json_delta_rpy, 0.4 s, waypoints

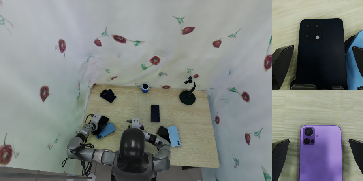R 257 10 38, 57 2 -82, 4 -100 1, 81. L 263 271 36, 57 -29 -77, -39 -92 6, 81. Camera -86 -6 1206, 48 3 -87, 9 -100 1

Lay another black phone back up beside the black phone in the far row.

{"right": {"position": {"x": -0.2, "y": -2.0, "z": -0.1}, "rotation": {"roll": -0.4, "pitch": 0.6, "yaw": -0.5}, "grip": 1.00}, "left": {"position": {"x": 1.2, "y": 3.1, "z": -8.0}, "rotation": {"roll": 0.1, "pitch": -0.1, "yaw": 0.1}, "grip": 1.00}}
